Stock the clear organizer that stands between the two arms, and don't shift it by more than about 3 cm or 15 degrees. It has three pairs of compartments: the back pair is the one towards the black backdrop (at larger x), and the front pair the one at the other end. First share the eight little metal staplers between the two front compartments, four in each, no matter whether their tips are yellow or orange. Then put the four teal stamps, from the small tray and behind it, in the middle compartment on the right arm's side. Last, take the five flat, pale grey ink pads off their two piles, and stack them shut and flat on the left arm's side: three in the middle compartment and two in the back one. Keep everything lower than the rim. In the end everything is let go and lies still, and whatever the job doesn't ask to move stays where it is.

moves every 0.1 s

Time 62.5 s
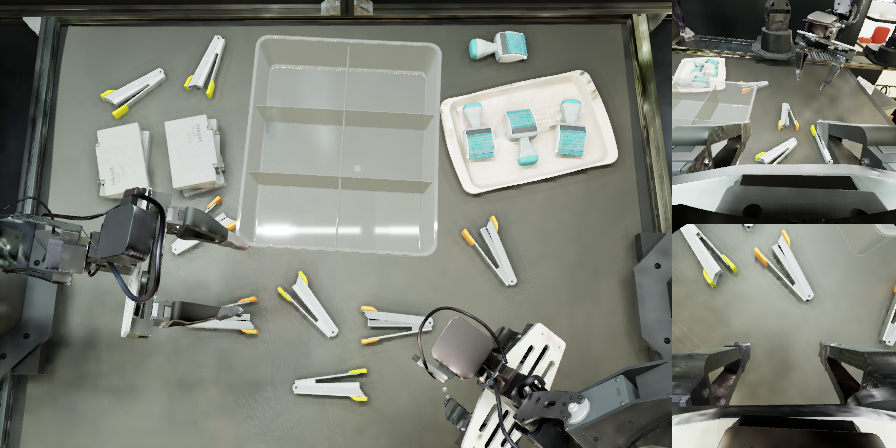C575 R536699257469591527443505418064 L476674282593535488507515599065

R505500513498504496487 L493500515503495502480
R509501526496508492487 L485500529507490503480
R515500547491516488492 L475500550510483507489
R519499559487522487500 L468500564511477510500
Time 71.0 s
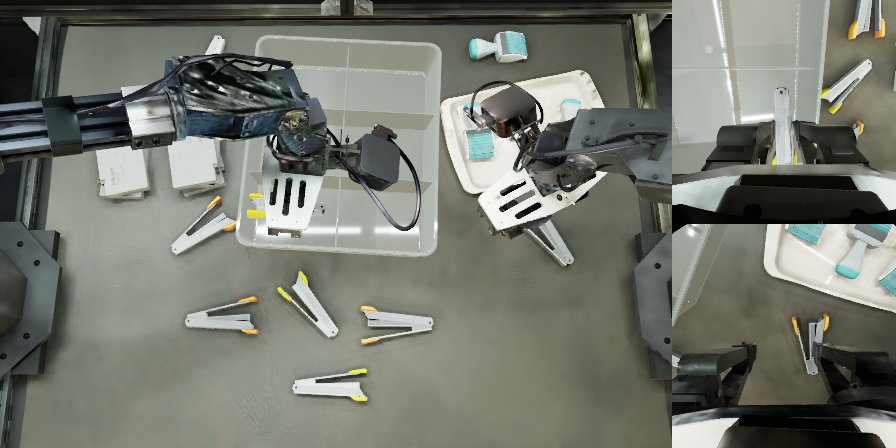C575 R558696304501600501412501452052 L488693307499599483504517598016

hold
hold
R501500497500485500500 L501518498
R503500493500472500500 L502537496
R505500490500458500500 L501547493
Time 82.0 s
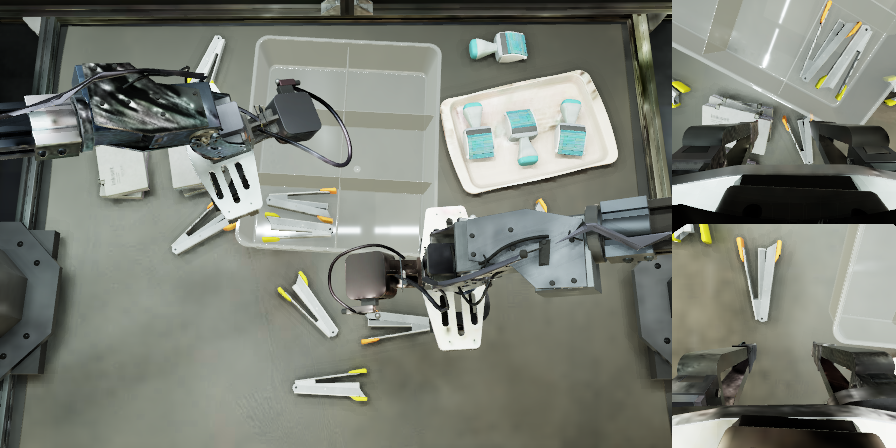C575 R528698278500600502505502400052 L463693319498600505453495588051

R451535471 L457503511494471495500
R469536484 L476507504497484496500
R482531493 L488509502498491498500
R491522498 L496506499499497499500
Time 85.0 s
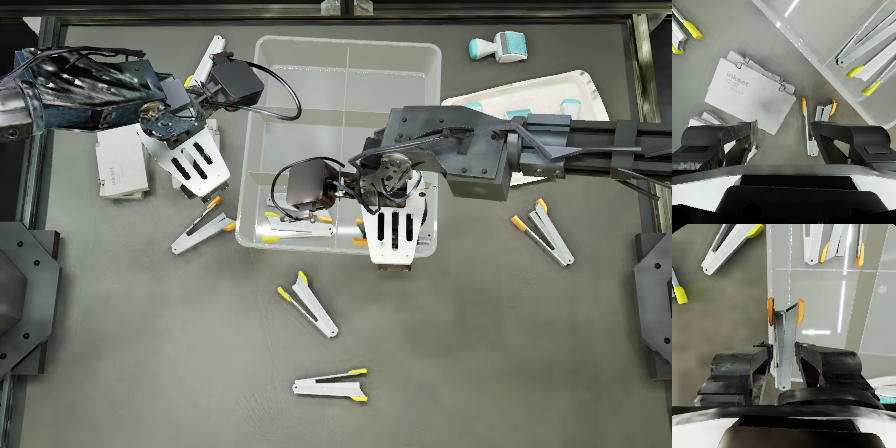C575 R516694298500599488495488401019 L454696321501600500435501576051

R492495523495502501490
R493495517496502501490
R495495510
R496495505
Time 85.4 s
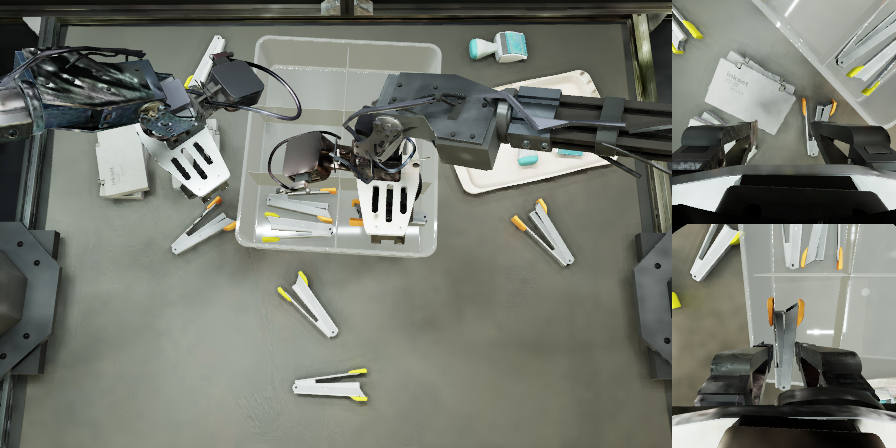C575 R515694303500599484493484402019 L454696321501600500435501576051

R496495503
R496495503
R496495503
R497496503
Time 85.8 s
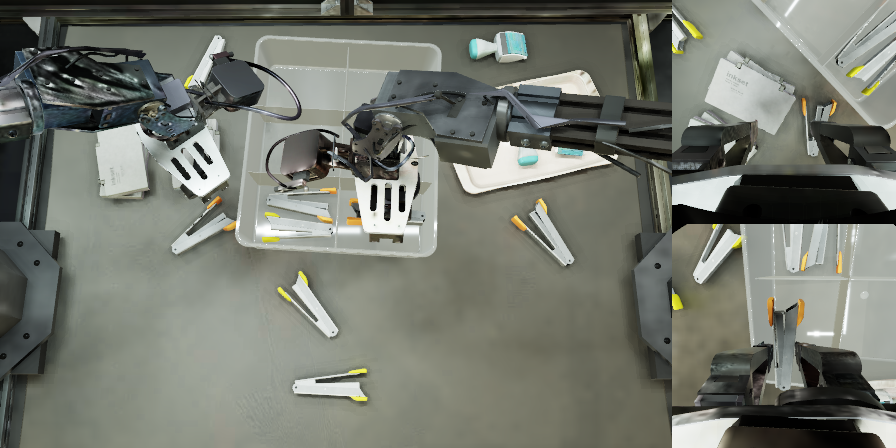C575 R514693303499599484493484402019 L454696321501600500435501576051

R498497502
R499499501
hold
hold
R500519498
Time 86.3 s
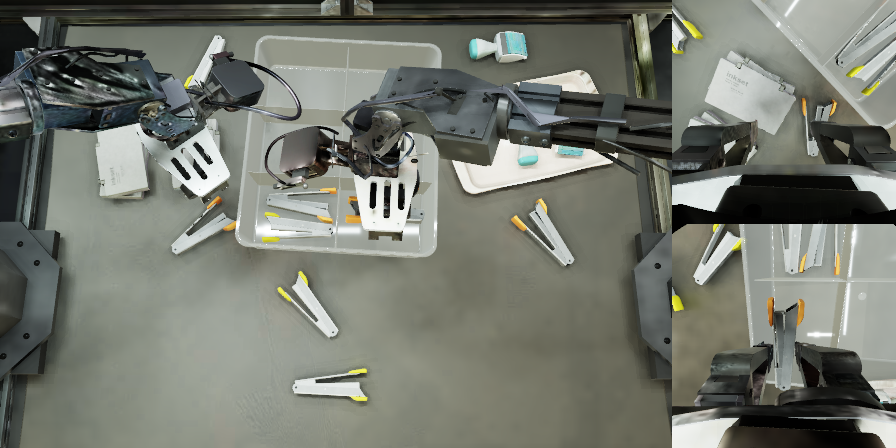C575 R513693304498599484493484402019 L454696321501600500435501576051

R500539497
R502548494
R504546494
R504535495
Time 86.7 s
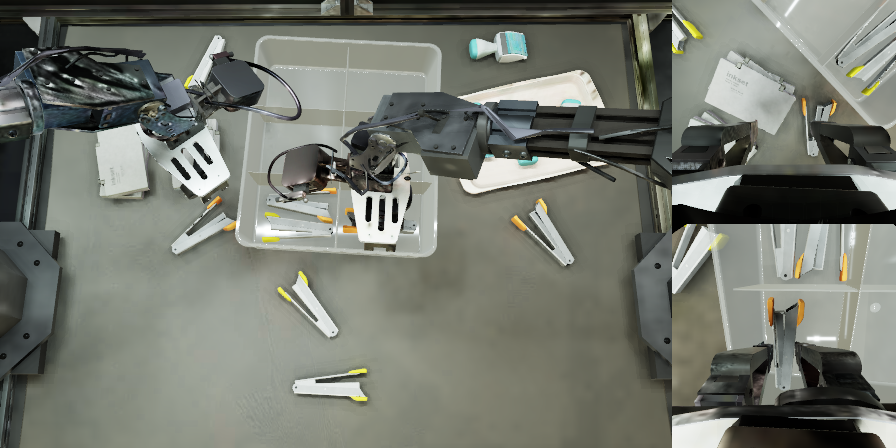C575 R513707303498599484493484402019 L454696321501600500435501576051

R504526494
R504515494
R504509495
R504505495
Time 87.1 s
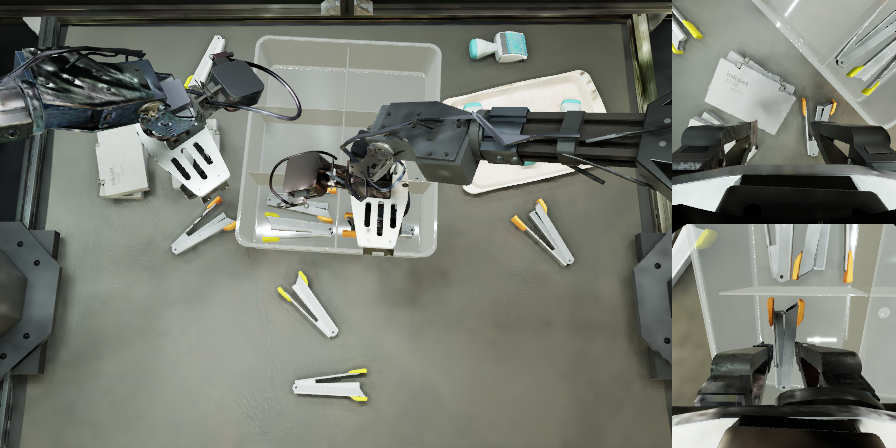C575 R512711303497599484492484402019 L454696321501600500435501576051

R504504495
R505504495500499499515
R504504495500499499515
R503503495500499499512
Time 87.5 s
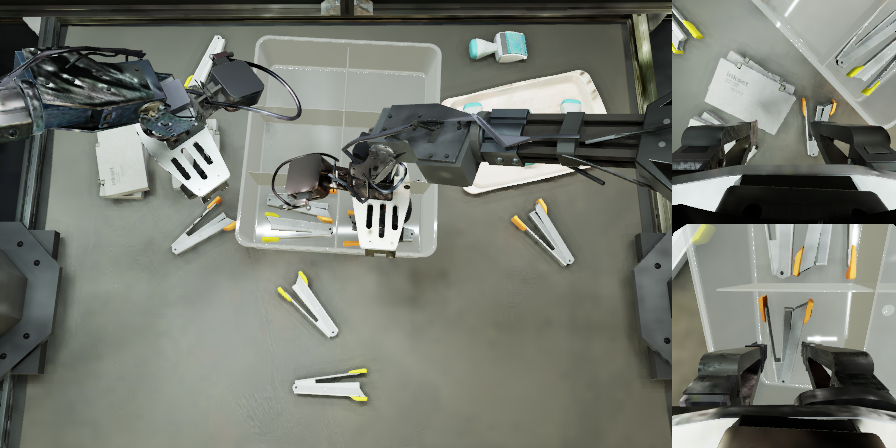C575 R513712303498599484492484402032 L454696321501600500435501576051

R502501496
R501501497
hold
hold
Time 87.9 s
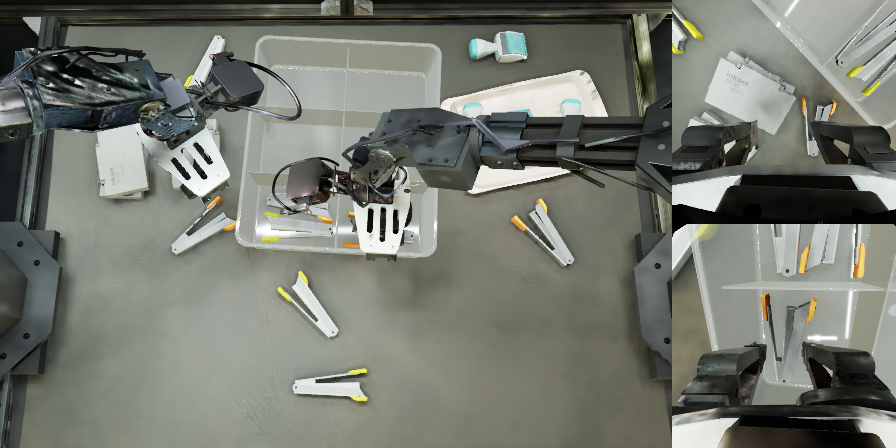C575 R514712302499599484493484402033 L454696321501600500435501576051

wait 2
R501481502
R500463504
R494440495502499502500 L500502481
R487426487503499503500 L500504461
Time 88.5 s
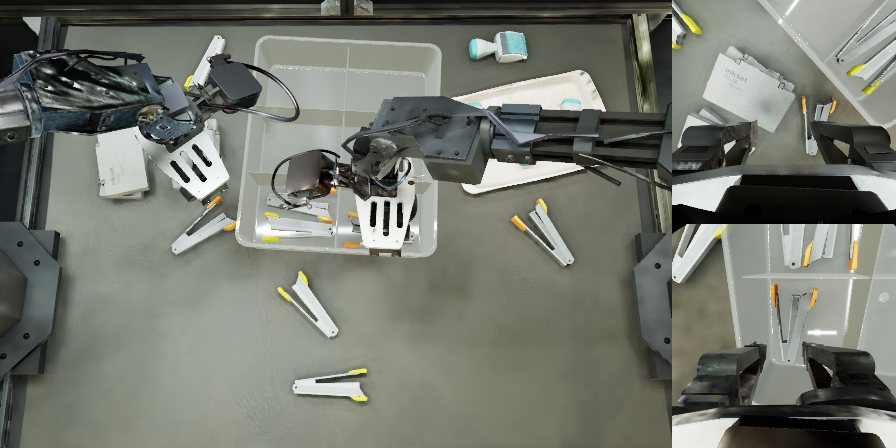C575 R514701301501599484493484401033 L453697318501600500433501574051

R479444460506495503513 L502521454
R473468439508493503513 L502538458500503499500
R470485425509492503507 L501541477
R470492422509492502500 L499537490
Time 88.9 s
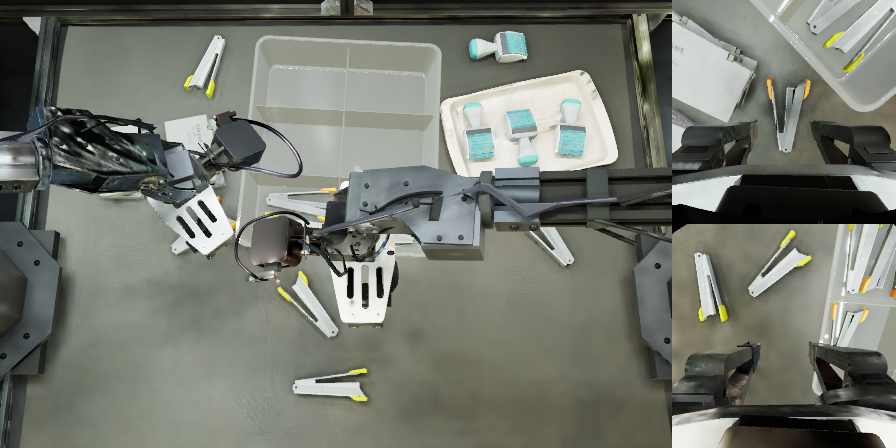C575 R506690279500600493501493400045 L454707307503600500434502576051

R472505429508493501500 L499527496
R474513435508493501500 L499521497
R481522459505496502500 L498513497
R488526480503498502500 L499507497
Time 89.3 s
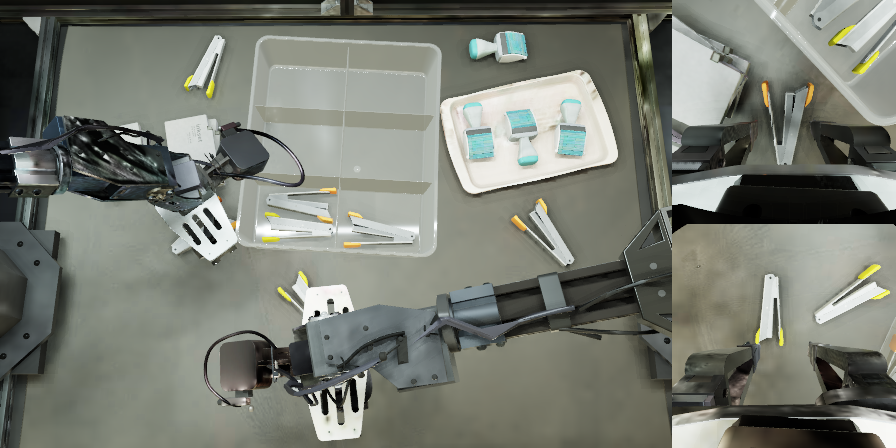C575 R499696258501600501509501400045 L454713306503600500435502576051

R491522497 L498504497500500502460
R494518504 L498504497500500502460
R497511505 L498504497500501501462
R498504505 L498503496500501501480
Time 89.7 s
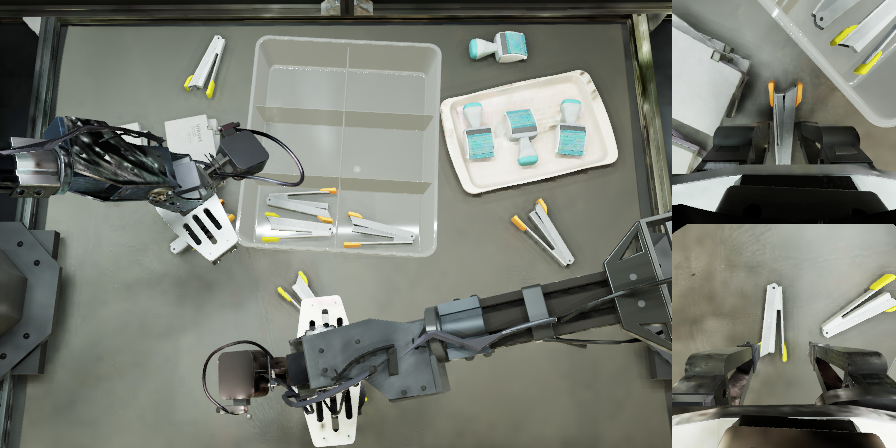C575 R498702257499600502509502400045 L454713307503600501434501575020

R498501505 L499503497500501501481
R499501505 L499503497499501501481
R499501505 L498487497
R498500505 L499471497
R499500504 L501446498
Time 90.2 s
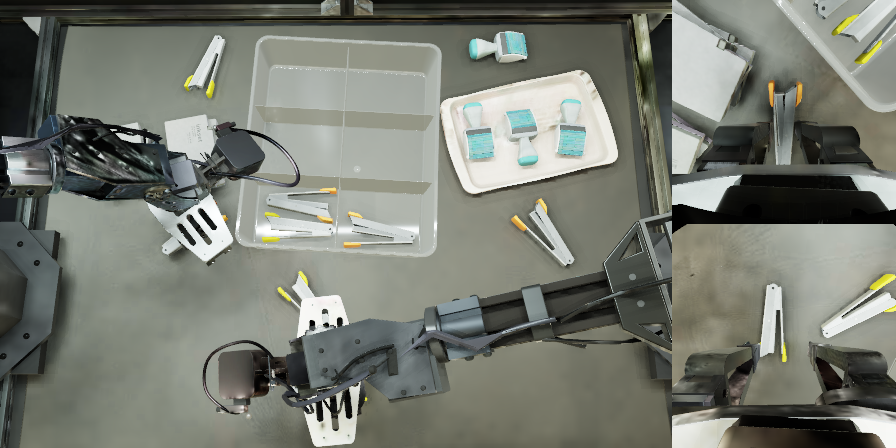C575 R498702257499600502509502400045 L452708305499600499434500575019

R499500503 L505427501
R499500502 L518425502500510496490
L530429502498519496490
L552453502494533495490
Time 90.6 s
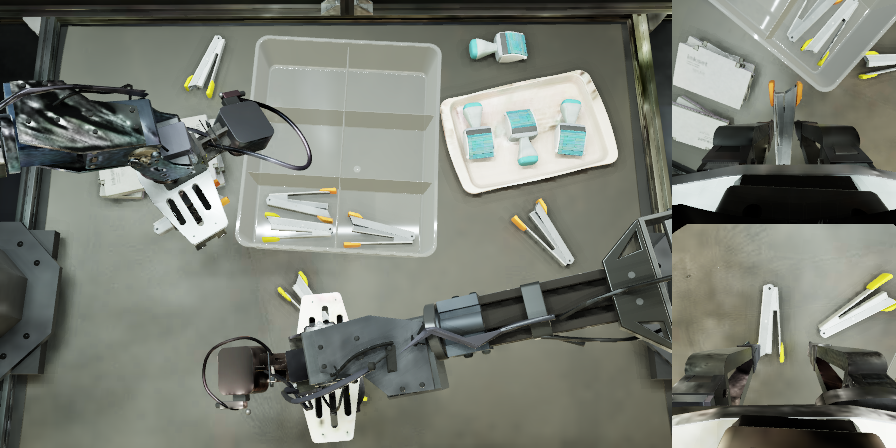C575 R497702258500600502508502400045 L459686306501600497447503585019

L567474502491543494490
L569497503490544496490
L565509503490540497490
L544517503494525498490
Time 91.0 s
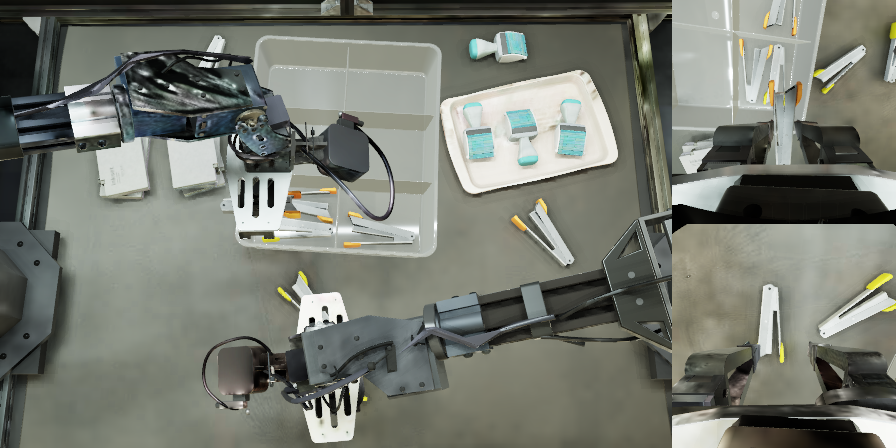C575 R497702258499600502508502400045 L480687306498599485496515599019

L526519502497513497490
L513514502499505497490
L509509502500502497490
L506501502
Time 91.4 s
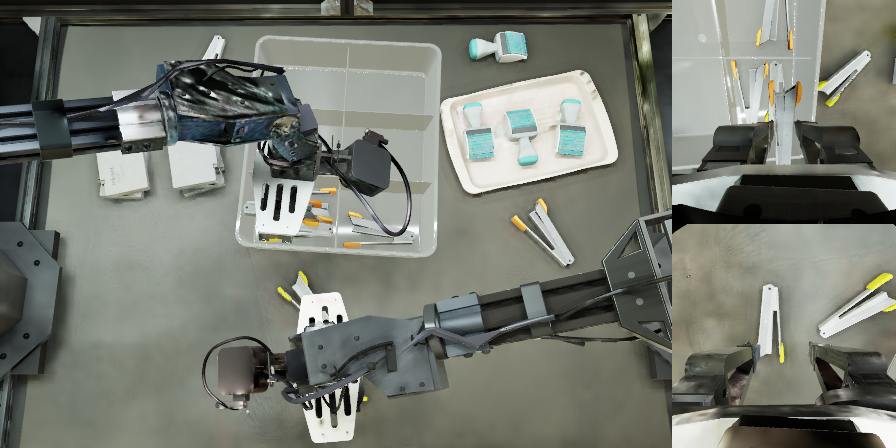C575 R497702258499600502508502400045 L485693306497599483503517598019

L504498501
L503496501
L503495501
L503495501
L503495501
L503495501
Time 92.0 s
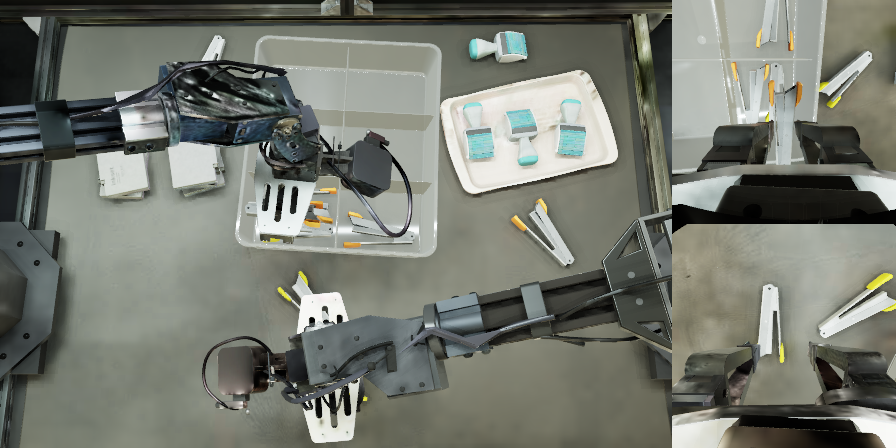C575 R497702258499600502508502400045 L485694306497599483504517598019

L503495501
L502496501
L502496501
L502496501
L501496501
L501496501
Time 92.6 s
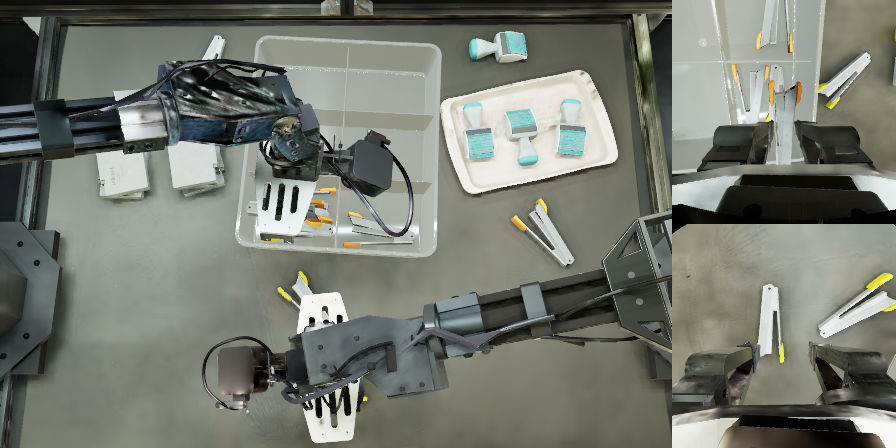C575 R497702258499600502508502400045 L486693306498599483504517598019

L500498501
hold
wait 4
R495510493 L500515499
R491519485 L501531497
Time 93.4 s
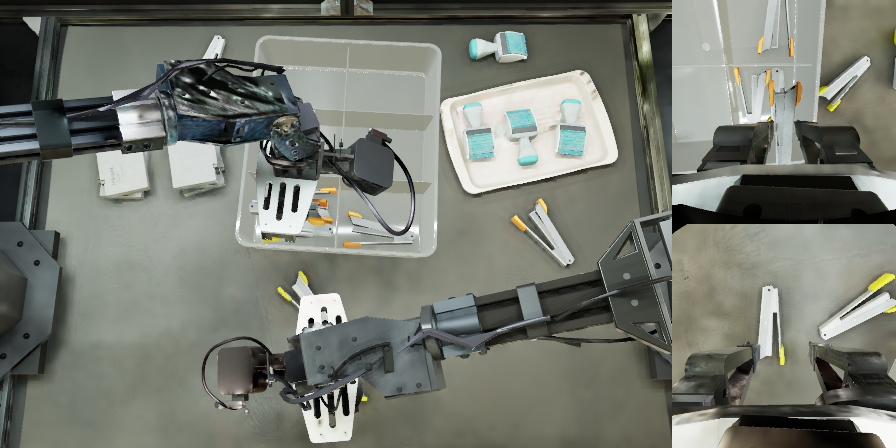C575 R497704258500600502507502400045 L487694306501599484505516599019

R491524486 L498539496
R494523487 L496541494
R496519492 L495533494498501503490
R497517495 L495526494498501503490
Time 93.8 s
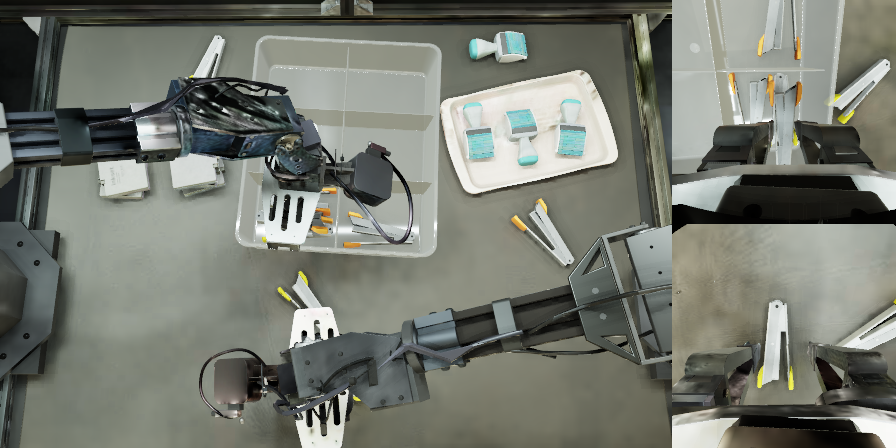C575 R495712255500600502507502400045 L487703306502599484505516599019

R499511496 L494519495499501503490
R501506496 L495513496
R502502496 L495511496499500503490
R502502497 L494510496499500503490
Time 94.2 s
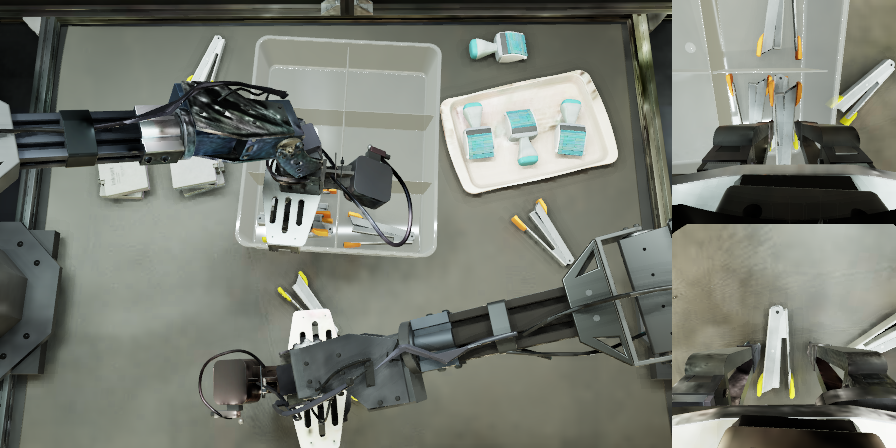C575 R494714255499600502507502400045 L487705306502599483505516599019

R502502497 L495510496499500503515
R502502497 L494510496499501503515
R502502497 L496507496499500502512
R502502497 L497504496
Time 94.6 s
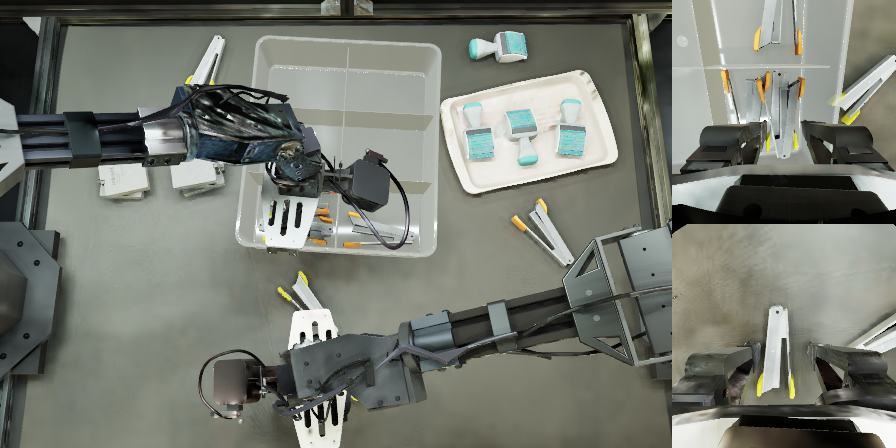C575 R494714255499600502507502400045 L486707305500598483504517598033

R502502496 L499503497
R502502496 L500502498
R502502497
R502502497500499500460
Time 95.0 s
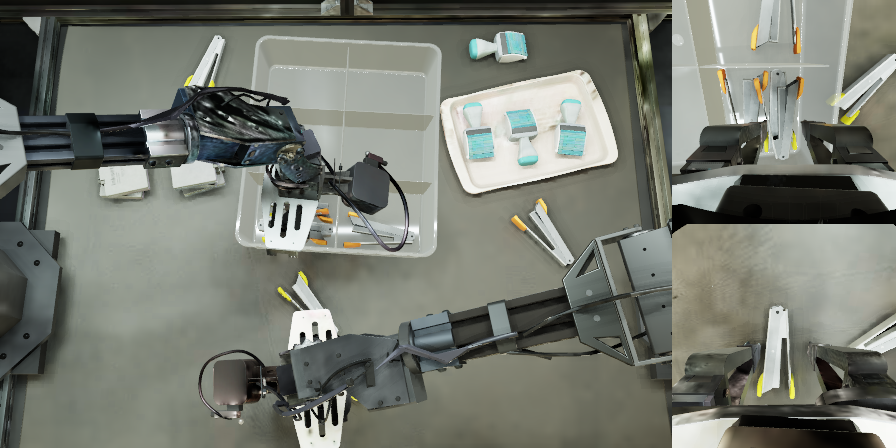C575 R494714254499600502508502400038 L486707305499598483505518598033

R502502497500499500460
R502502502500500499468
R501502508500501499482
R501502508500501499482
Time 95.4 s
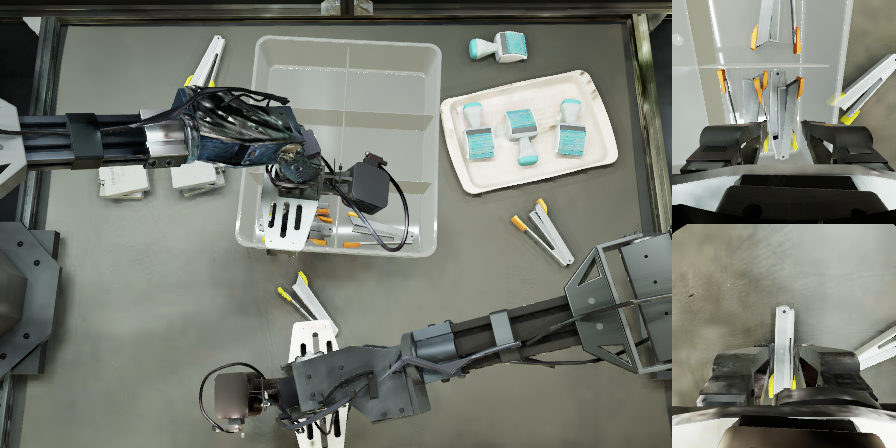C575 R494714252498600501509501400018 L486707305499598482505518598033

R501501508500501499482
R501501507 L499483505500499500500
R501501507 L497467510501497500500
R500501507 L489455531503484499500
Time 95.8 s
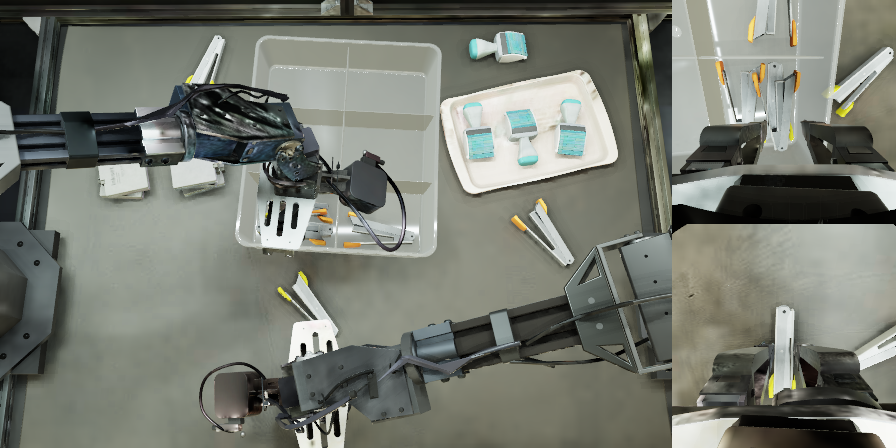C575 R494714252498600501509501400018 L484703305497598482502518598033

R500501507 L483450552505472497500
R500483507 L473464571506461498512
R501465508 L467479578506456499512
R503444519502502500490 L463490578506455501507
